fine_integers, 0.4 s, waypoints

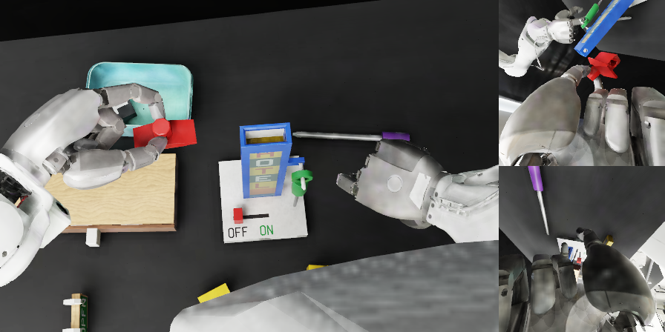R 372 -154 115, 33 -11 -94, -72 -68 -17, 33, tips -47 -75 198, -45 -117 198, -24 -79 96, -4 -83 91, 16 -88 80. L 439 115 283, 2 -82 -57, 100 2 -1, 17, tips -41 81 194, -42 107 195, -25 76 99, -5 79 94, 14 82 84. Camera 191 54 871, 31 -5 -95, -17 -99 0
37214,-15401,11451,-27986,12477,-5418,3276,-4713,-7516,19765,-4485,-11659,19837,-2394,-7860,9604,-432,-8266,9065,1638,-8814,7963,43927,11453,28344,16131,16586,-8537,1689,-4148,8131,19404,-4209,10719,19470,-2483,7624,9934,-474,7860,9401,1415,8223,8448

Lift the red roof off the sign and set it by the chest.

35075,-10611,13492,-29723,6825,-10040,3604,-4686,-7564,19750,-4463,-11598,19821,-2395,-7861,9603,-432,-8266,9065,1631,-8823,7955,44568,13299,22382,15618,16845,-8207,1144,-4149,8126,19407,-4206,10712,19467,-2484,7624,9934,-474,7861,9401,1415,8223,8448
